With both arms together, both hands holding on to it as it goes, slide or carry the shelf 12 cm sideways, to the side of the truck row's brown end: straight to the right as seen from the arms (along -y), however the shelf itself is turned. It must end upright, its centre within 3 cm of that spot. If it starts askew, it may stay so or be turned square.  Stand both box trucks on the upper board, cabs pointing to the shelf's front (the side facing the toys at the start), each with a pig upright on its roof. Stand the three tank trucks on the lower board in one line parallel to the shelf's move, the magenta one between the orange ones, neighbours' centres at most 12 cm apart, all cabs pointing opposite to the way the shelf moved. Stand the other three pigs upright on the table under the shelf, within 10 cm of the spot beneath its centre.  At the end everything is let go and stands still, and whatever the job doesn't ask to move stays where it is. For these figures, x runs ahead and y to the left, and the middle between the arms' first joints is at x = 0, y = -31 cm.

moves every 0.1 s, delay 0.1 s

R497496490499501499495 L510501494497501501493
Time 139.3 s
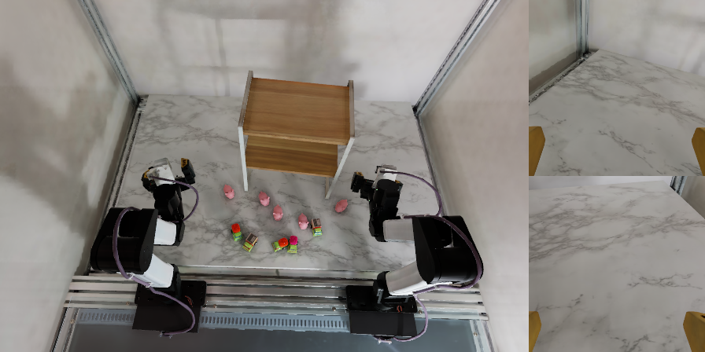C562 R594725373521542589597499478093 L425710375474512596595487528093

R494493479498501499494 L520503488494502503493
R487481466499501498491 L537497480493505504490
R484471459501502498494 L546491475493507506493
R484467456503503497492 L550486473494507507489
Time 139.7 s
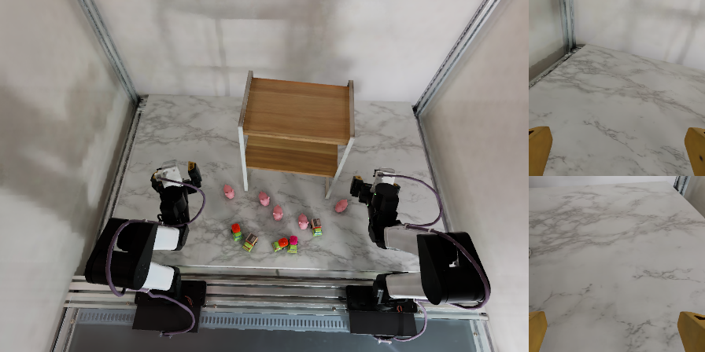C562 R590720368518541589598498481084 L435708372481514597597489521082

R488471453502505497494 L549488472493506508493
R491473453501507497491 L547492472492505509490
R493471454502508497494 L546491474492505509493
R488470458504509497491 L547484477495505508489
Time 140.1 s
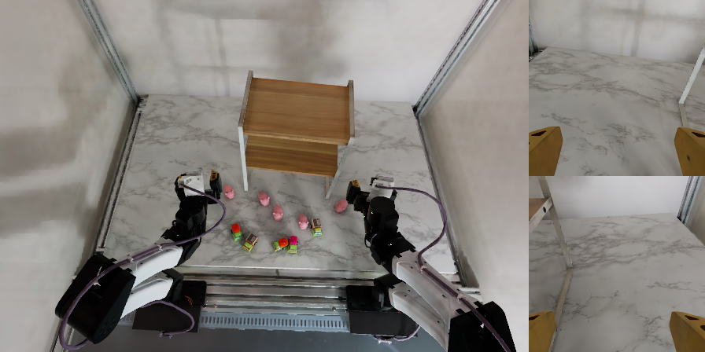C562 R581706357514531594599500485074 L453702363495515599600493506070

R482465464507509498494 L548479478497506507493
R470464474509507500491 L542480481498505505500
R463468480510507502494 L535479484499503503500
R465478489509507502500 L523482490500501501500
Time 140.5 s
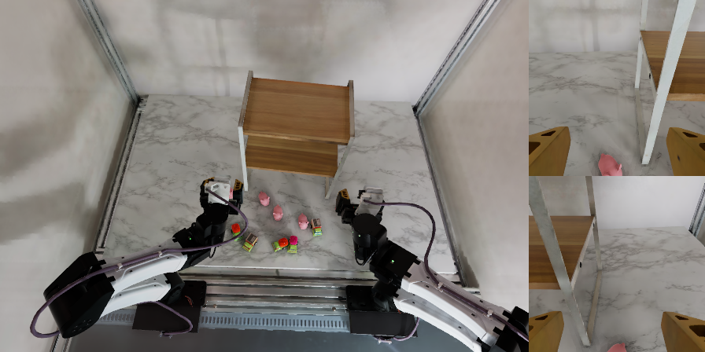C562 R565695344508524597600500491062 L475697354510518598599500489060

R468484496508506502500 L517485493500500501500
R480486500507506503500 L507492498
R484484501507505505500 L502494500
R491481501506505507500 L499494501500497500500
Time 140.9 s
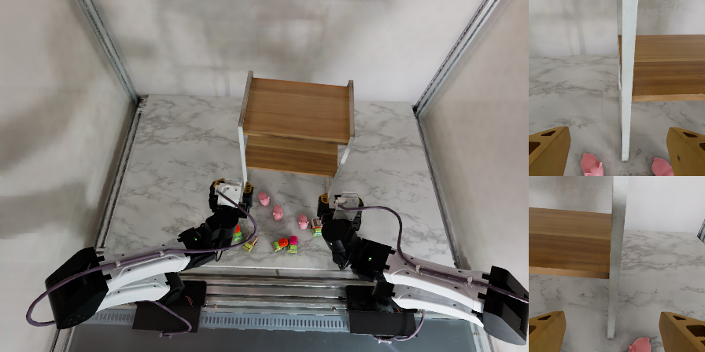C562 R553697343508523597600493493061 L481694351514519597599502485060

R497483501505505506500 L498494501500497499500
R501484501505505506500 L499493501500497499500
R502486501504504505500 L499492501501497498500
R502487501504504504500 L499491501501497498500
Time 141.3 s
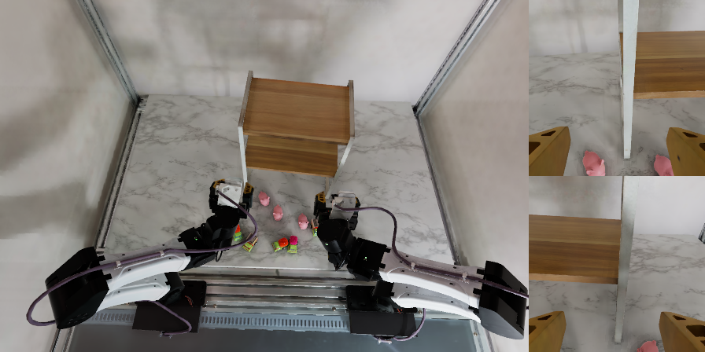C562 R551695343509521597600495492061 L481694351513520597599503486060

R502488501504503504500 L500491501501497498500
R502488501503503504500 L500491501501497498500
R502489500503503503500 L500491501501498498500
R502489500503503503500 L499492502
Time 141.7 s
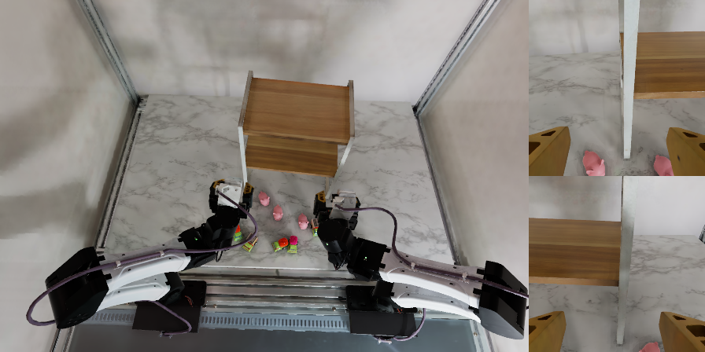C562 R551695343509520598600497492061 L481694351513519597599502486060

R502490500503503503500 L499492502
R502490500503503503500 L500492502
R502489500503503503500 L500492501
R502489500503503503500 L500492501
R502490500503503503500 L500492502
R502490500503503503500 L500492502
R502489500503503503500 L500492502
R502489500503503503500 L500492502
R503492509503502502500 L506485511502499497500
R503495518502500502500 L511479520504500495500
R505496529502499502500 L515483531504501495500
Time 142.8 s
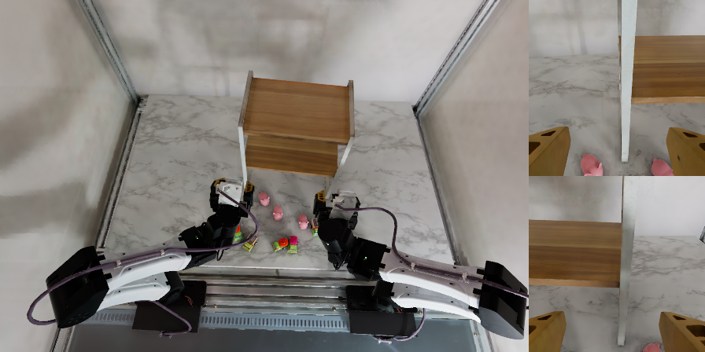C562 R551694344509520598600498492060 L482693352513519597599502487060

R506499536 L516487537504502496500
R501494537503497502492 L516489539504503497492
R496486536505497504492 L515487537504504497492
R495484530505497505487 L512486531504504497487
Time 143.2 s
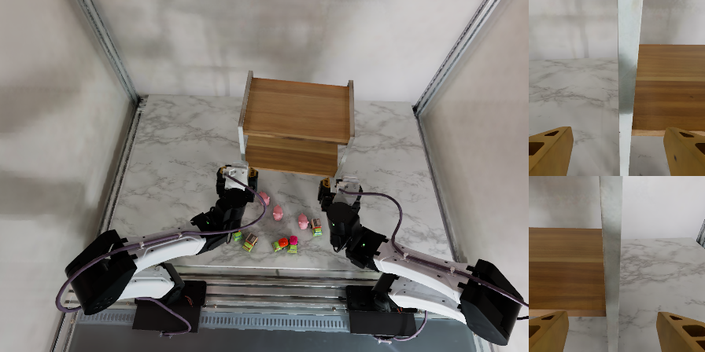C562 R555695355512520597599497489055 L484693364509520598600501491054

R495481527505498505491 L510486525504504497491
R496480521505499505492 L509488517504504498491
R497483516505500504500 L507490513504503498495
R499490509503500502500 L505497506502503500500
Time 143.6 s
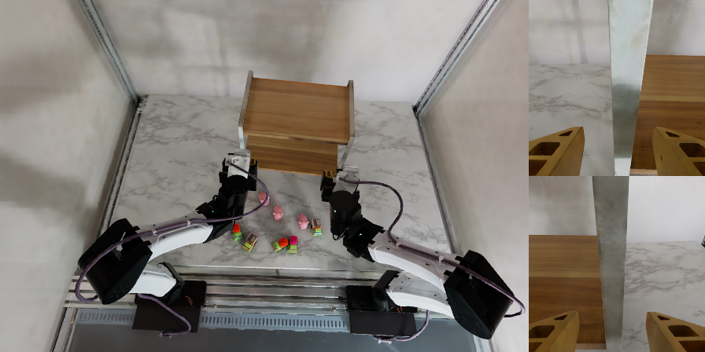C562 R555695361511520597599499489042 L486692371509519598600500491041

R500494505502500501500 L503503502501503501500
R500493504 L503501501501503501500
R500493504 L503501501
R500493504 L503501501
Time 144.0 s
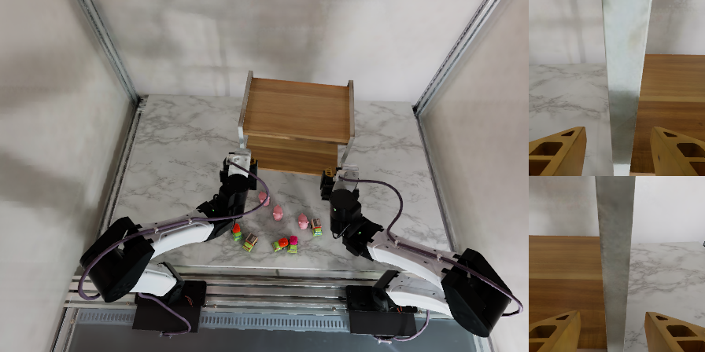C562 R555695362510520597599498490041 L486692372509520598600501490039

R501493504 L503501501
R501493503 L503501501
R501493503 L503500501
R501493503 L502500500
R501493503
R501493503
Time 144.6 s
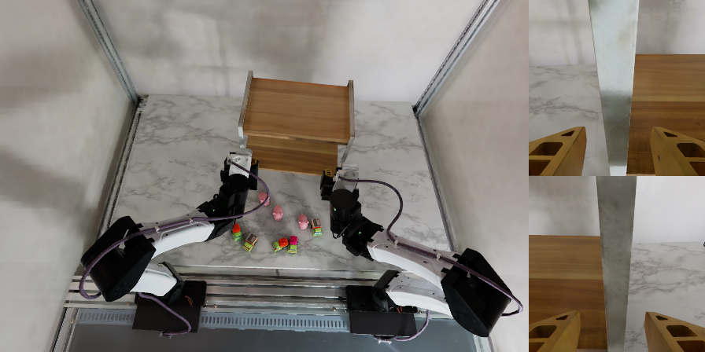C562 R555695362510520597599498490041 L487693372511519598599501489039

R501493503
R500493503
R500494502
R499495502 L499502499
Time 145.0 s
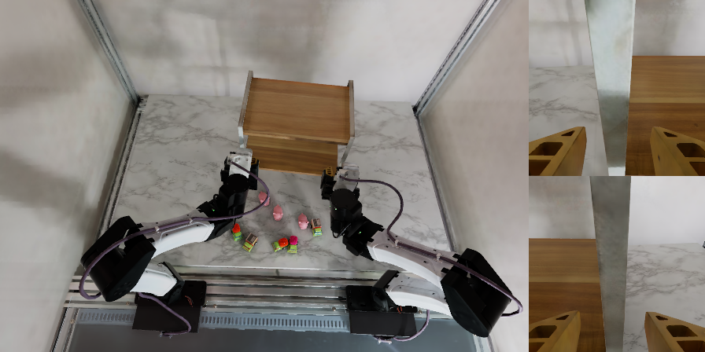C562 R555694363511519598599499489041 L487692372511519598599501488039

R499496502 L499502500
R499496502
R499496502
R500496502
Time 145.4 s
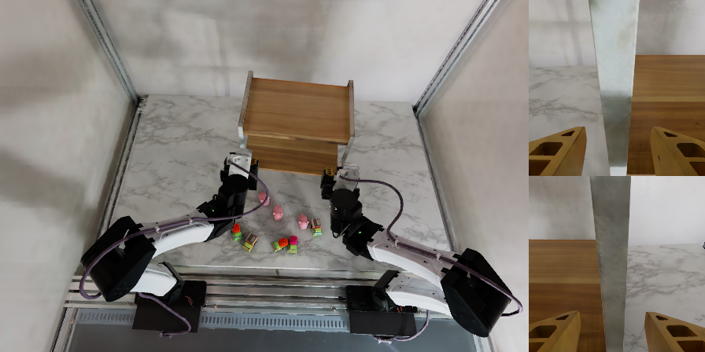C562 R555694363511519598599499489041 L487692372511519598599501488039

R500496502
R499497501
R499496501
R499496501
R499496501
R499496501
R499496501501500500466 L500500500500500500466
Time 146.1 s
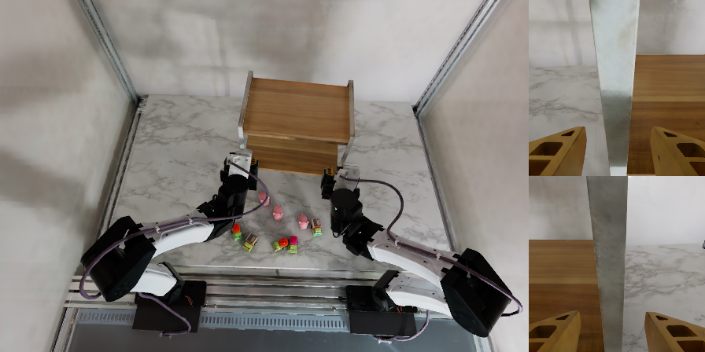C562 R555694363511519598599499489041 L487693372512519598599501488039

R499496501501500500466 L500500500500500500466
R499497501500500500484 L500500500500500500485
R499497501 L501500499500500502495
R499497501 L501500499500500502495
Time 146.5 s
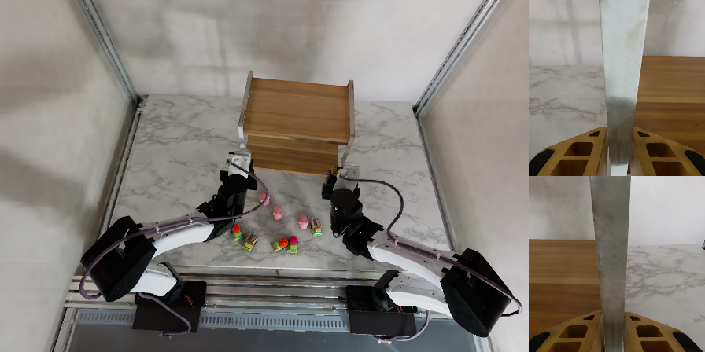C562 R555694363511519598599499489012 L487693372512518598599499488011

R499497501 L501500499500500502495
R499497501 L500500500
R499497501
R499497501
R499497501
R499497501
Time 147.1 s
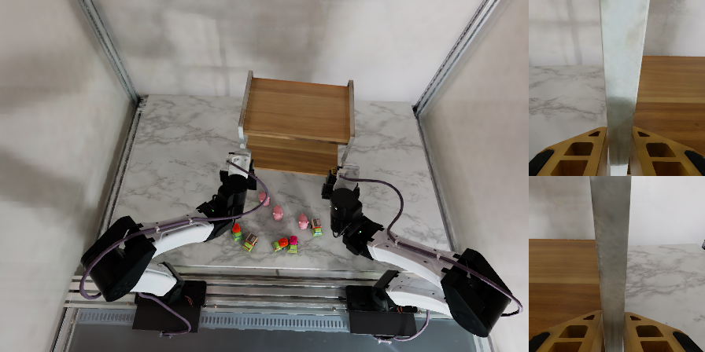C562 R555694363511519598599498489012 L487693372512518598599499488011

R499497501
R499497501
R499497501
R499497501
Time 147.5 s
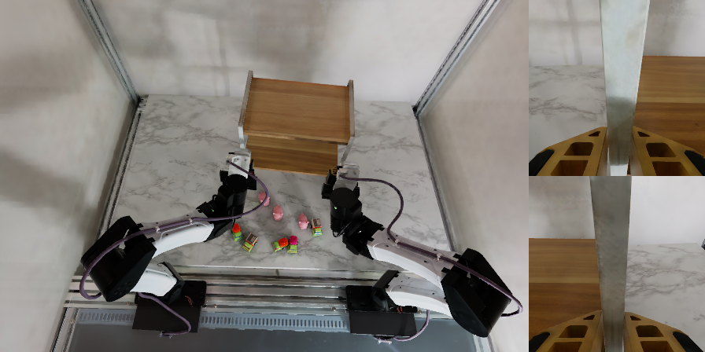C562 R555694363511519597599498489012 L487693372512518598599499488012

R499497500
R499497500
R499497500
R499497500
R504497502501499501490 L505500501
R509497504 L510500502500499502490
R518497508501498501490 L518500505
R526497509502498501490 L526500506499498502490
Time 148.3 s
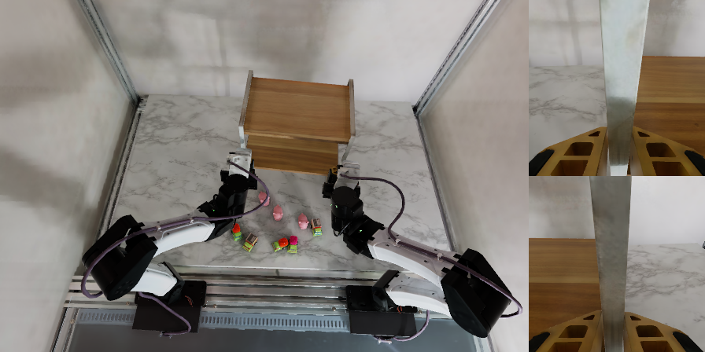C562 R556694364511520597599498489012 L487693372511518598599499489011

R534498508502497501490 L534500505499498502490
R539498506502498501490 L539501503
R541498502503498501490 L542501500499498502490
R541498500503498501490 L541501498499498502490
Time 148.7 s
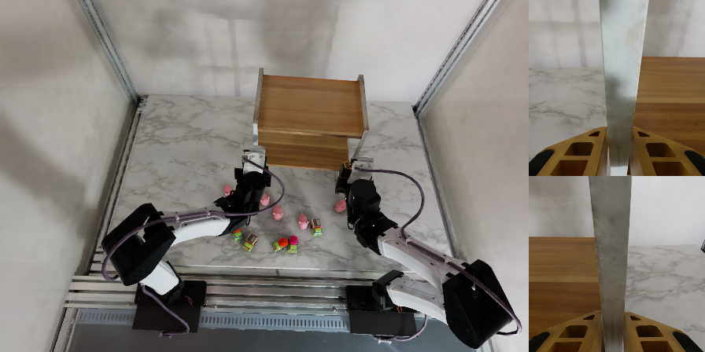C562 R565694368508521597600498492012 L496692374509518598600499491011

R541499496503498501490 L541501493499498502490
R540498494503498501490 L541501490498498502490
R534499492504498501490 L535501489498497502490
R528498491504498501490 L529502489498497502490
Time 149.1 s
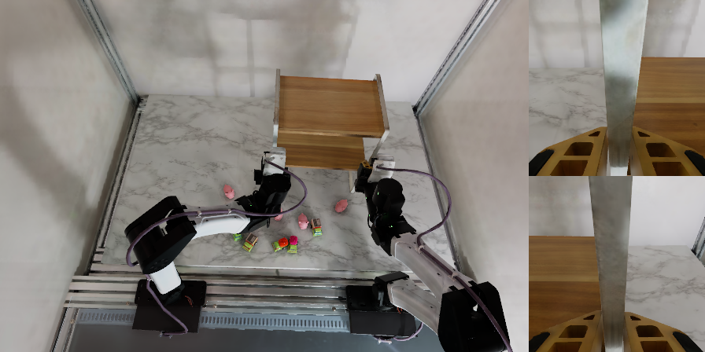C562 R580694369506522597600498495012 L510692373508517598600499492012

R520498491504499501490 L520502490498497502490
R514499492504499501490 L515502491498497502490
R508498493504499502490 L509502494498498502490
R505498494504500502490 L506501496499498502490
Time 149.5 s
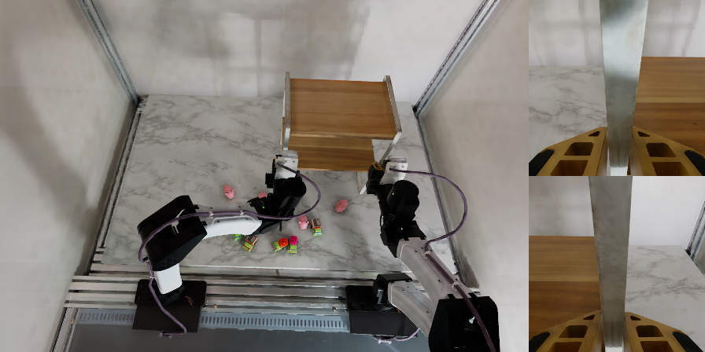C562 R586694368504522597600498496012 L517692371506517598600499494012

R503498494504500502490 L504502497
R503498494504501502490 L503501497
R502498494504501502490 L503501497
R502498494504501502490 L503501498
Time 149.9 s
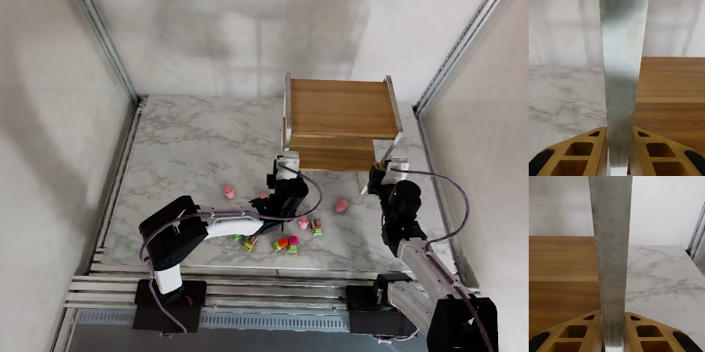C562 R586694368503522598600498497012 L517693371505517598600499495012

R503498494504501502490 L503502498
R503498494504501502490 L503501498
R502498494504501502490 L503501498
R502498494504501501490 L503501498
R502498494504501502490 L503501498
R503498494504501502490 L503501498
R502498494504501502490 L503501498
R502498494504501501490 L502501498
R501498494504501501490 L502502498
R501498494504501501490 L502502498
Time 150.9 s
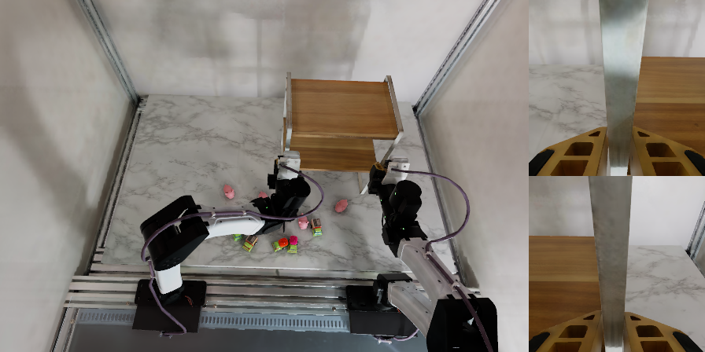C562 R587694368503522598600498497012 L517692371504517598600499496011

R501498494504501501490 L502501498
R501498494504501502490 L502501498
R501498494504501502490 L502501498
R501498495504501502490 L502501499
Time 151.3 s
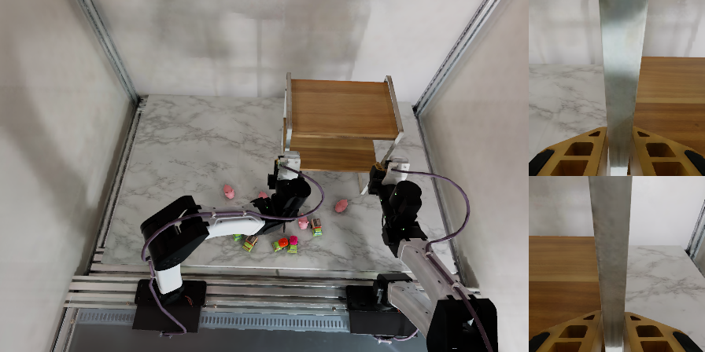C562 R587694367504522598600498497012 L517693370504518598600499496011

R500498495504501502490 L501501499
R500498496504501502490
R500498496503501502490 L501501499
R501498496503501502490
R501498496503501502490
R501498496504501502490
R500498496504500502490 L501501499
R500498496503500502490
R500498496503501502490
R501498496504501501539 L501501499499501502539
R501498496504501501539 L501501499499501501539
R500500496503501502527 L500500500500500497527
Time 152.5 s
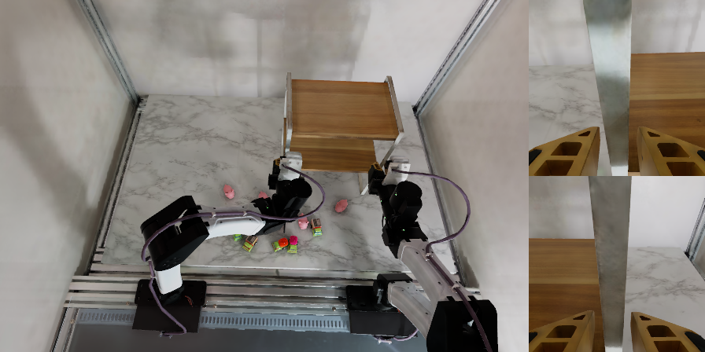C562 R587693367504521598600498497022 L518693370504518598600504496022

R500510495 L497498503501498491500
R500515495497500501500 L496496505501498488500
R501516495496501501500 L496496505502497487500
R501517495496501501500 L497495505502497486500
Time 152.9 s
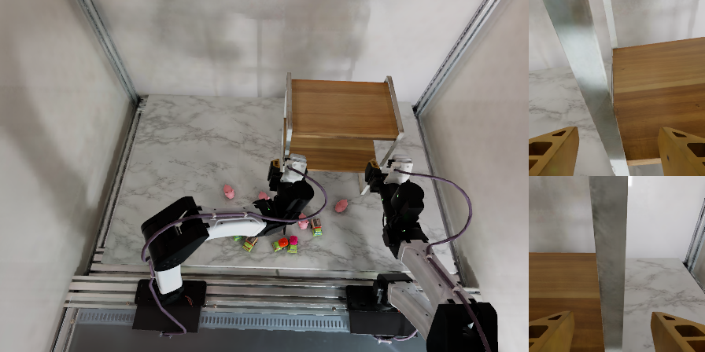C562 R587689367504515599600499496049 L519694369505520598599514493049

R500517495496501501500 L497495505502497485500
R500517495496501501500 L497494505502497485500
R501517495496501501500 L497494505502497485500
R502517495496501501500 L497495505502497485500
R501517495496501501500 L497494505502497485500
R500517495496500501500 L497494505502497485500
R500517495496500501500 L497494505502497485500
R500517495496501501500 L497494505502497485500
R501517495496501501500 L497494505502497485500
R501517495496501501500 L497494505502497485500
R501517495496501501500 L497494505502497485500
R500517495496500501500 L497494505502497485500
R500517495496500501500 L497494505502497485500
R501523483493501501500 L495495493502496485500
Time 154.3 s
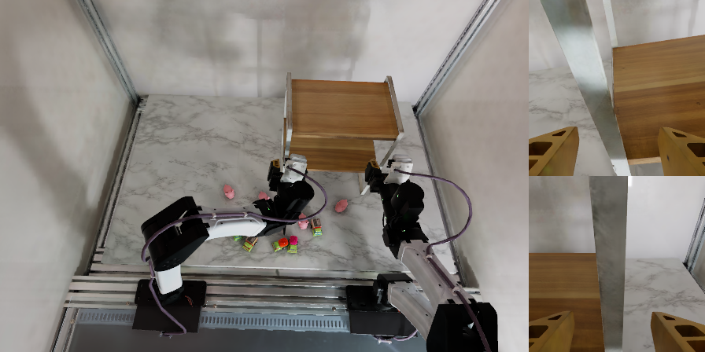C562 R587689367504515599600499496049 L519694369504521598599515492049

R503529471490502501500 L494495481502496486500
R501533455489503502500 L487496467501497488500
R499541447487504503500 L479496456500499490500
R482556458480502507500 L457492476499499491500
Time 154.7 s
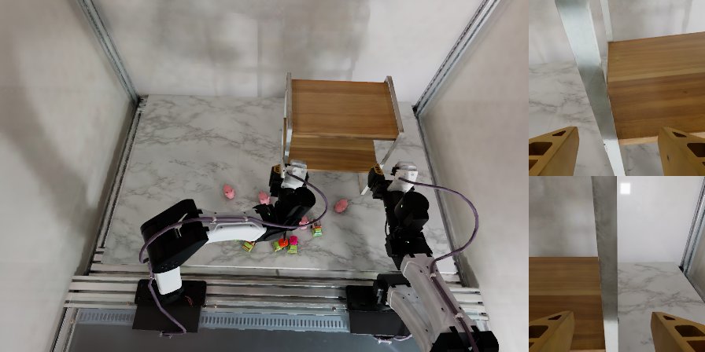C562 R587685359504510599600500496049 L519696363507521597599510491049

R468570472473500510500 L440490501498499491500
R460582482467500508500 L428494520497498493500
R462583481468502505500 L428499525496500494500
R466574475473504500500 L435501519495503495500
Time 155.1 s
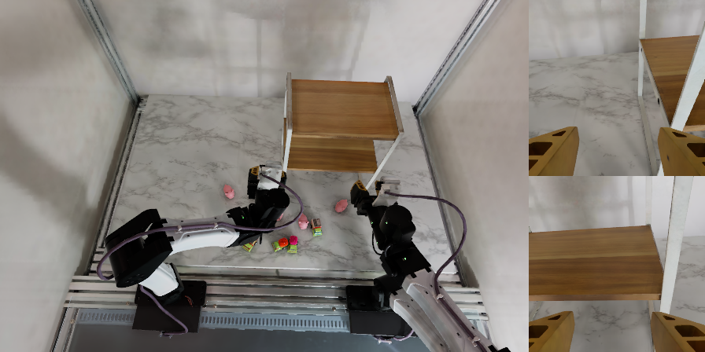C562 R572695351493524597599510505049 L501693363505523597600507493049

R470565470478504498500 L439502514495506495500
R473557463483504494500 L439502509495507496500
R475551460487503491500 L439505505494507497500
R482544461492502489500 L441507498493508497500
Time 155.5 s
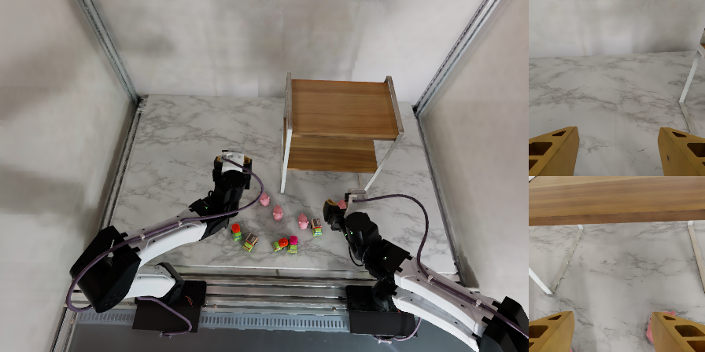C562 R556709344485541590599513511049 L480692371504526597600505495049

R490535465496502488500 L443509494493509497500
R499525474499503489500 L444510489493510496500
R503519480500502490500 L446510486494511496500
R510514490500504491500 L447509484494510496500
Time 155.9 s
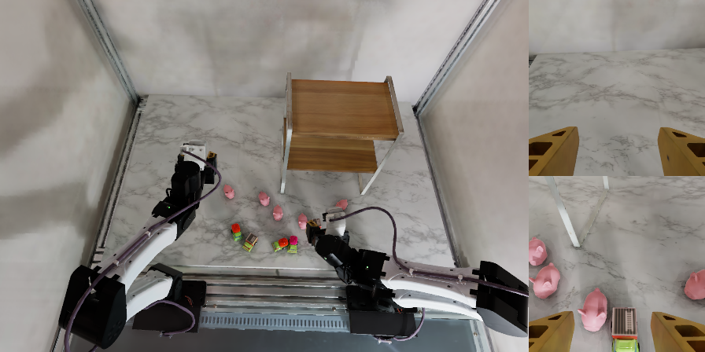C562 R543720331479549584598507520049 L452691373502531595600505497049

R514511495500505492500 L449508484495510496500
R516510499500505492500 L457507485496509495500
R516511498500504491500 L464504487497508495500
R516511498500504491500 L478499491500506495500
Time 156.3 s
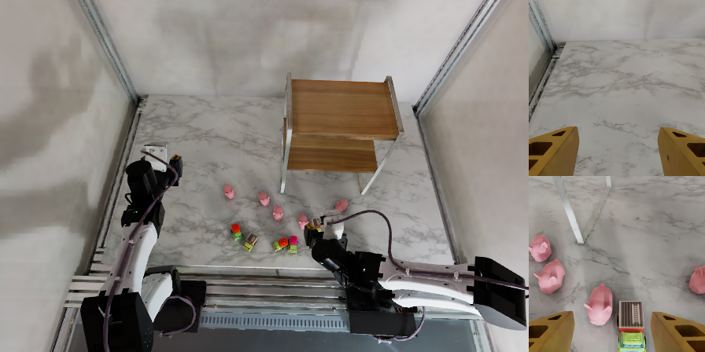C562 R542720330480549585598508519049 L430692371499535593600504499049

R516512498500504491500 L484494495502504496500
R516512498500503491500 L495492499503504496500
R515512498500503490500 L501492501503504496500
R515512498500503490500 L505492501503503496500
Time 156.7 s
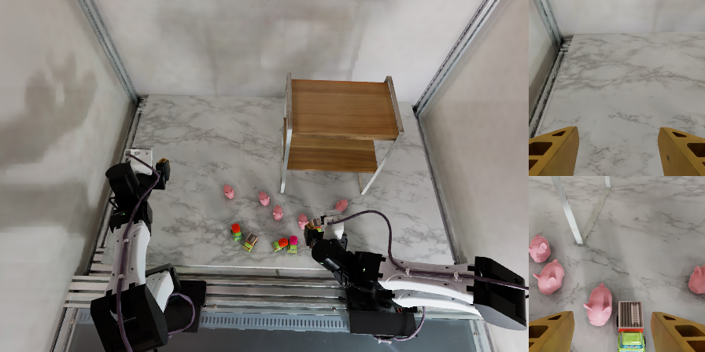C562 R542720330480549585598508519049 L421694369501538593600503498049

R515512498500503490500 L505492501503502496500
R515511498500503491500 L503492500503501496500
R515511498500503491500 L503492500503501496500
R514510497500503492500 L503492500503501496500
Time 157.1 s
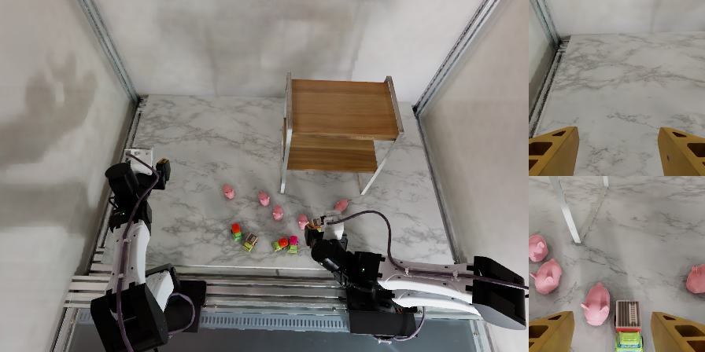C562 R542721330481549585598506518049 L421694369502538593600503496049

R512510497500502492500 L503492500503501496500
R512510497499502493500 L503492500503501496500
R512510498499502493500 L502492500502501496500
R512509498499502493500 L501492500502500497500
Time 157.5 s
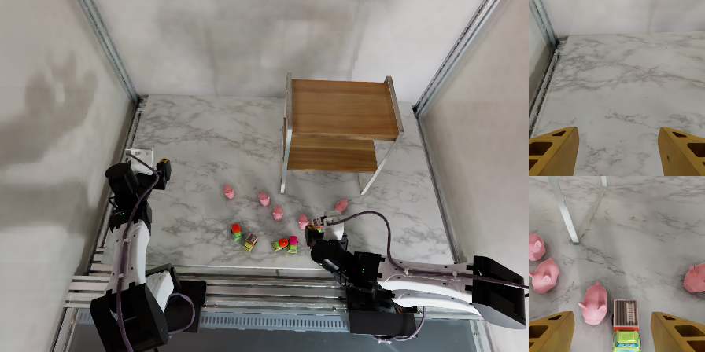C562 R543721330482549585598505518049 L422694369504538593600502495049

R511509498499502493500 L500493500502500498500
R511509498500502493500 L500496500
R511509498500502494500 L500497499
R511508498500502494500 L499497499
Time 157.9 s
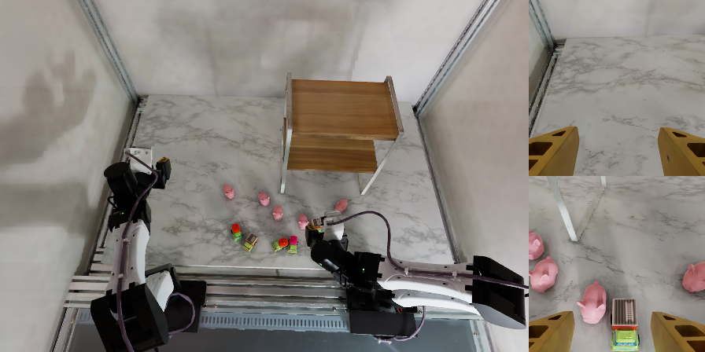C562 R543721330482550585598505518049 L422692369505537593600502494049

R511508498500502494500 L499497499
R510508498500502494500 L499497499
R511508498500502494500 L500498500
R510508498499502494500 L500497499
R510508498499502494500 L499498499
R510508498499502494500 L499498499
R510508498500502494500 L500498500
R510508498500502494500 L500498500
R509507498500501495500 L500498500
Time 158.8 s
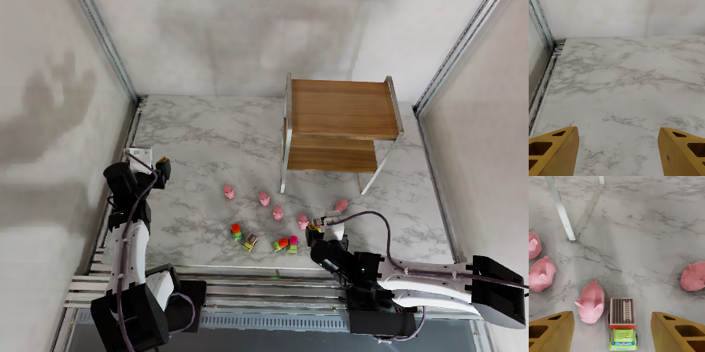C562 R543721330483550585598504517049 L422692369505537593600501494049

R509507498500501495500 L500498500
R508507498500501495500 L500498500
R508507498500501495500 L500498500
R508507499500501496500 L500498500
R509507499499501496500 L500498500
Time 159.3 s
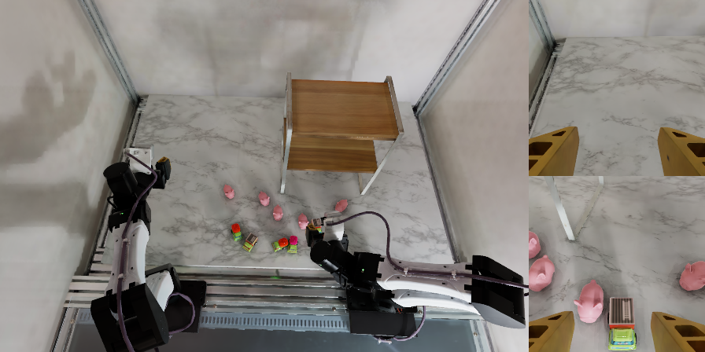C562 R543721330484550585598503517049 L422692369505537593600500494049

R509507499499501495500 L500498500
R508507498500501495500 L500498500
R508507498500501496500 L499498500
R508506499500501496500
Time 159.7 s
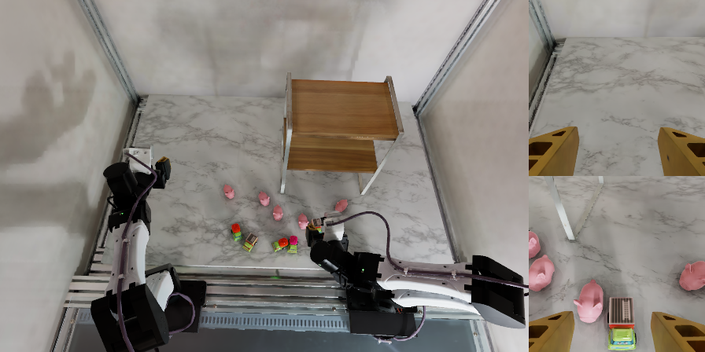C562 R543722330484550585599503517049 L422692369505536593600500495049

R508507499500501496500
R508506499500501496500
R509514501499500495500
R510522503498499494500
R508524505498499495500
R506525506498498496500
R502522507499498498500
